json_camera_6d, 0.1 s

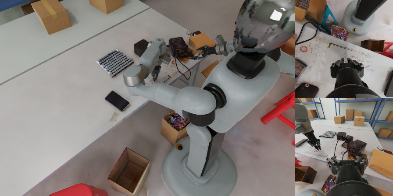R 325 -313 1414, -68 0 73, 52 -70 49, 102. L 58 -131 1424, -1 57 82, -45 74 -51, 18. Camera 1105, 0 -57 -82
{"right": {"position": [0.325, -0.313, 1.414], "rotation": [-0.510, -0.717, -0.476, 0.522, -0.697, 0.491], "gripper": 0.102}, "left": {"position": [0.058, -0.131, 1.424], "rotation": [0.893, 0.374, -0.250, -0.449, 0.735, -0.507], "gripper": 0.018}}

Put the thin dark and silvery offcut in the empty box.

{"right": {"position": [0.325, -0.313, 1.414], "rotation": [-0.510, -0.717, -0.476, 0.522, -0.697, 0.491], "gripper": 0.102}, "left": {"position": [0.057, -0.129, 1.426], "rotation": [0.894, 0.373, -0.249, -0.449, 0.735, -0.508], "gripper": 0.017}}
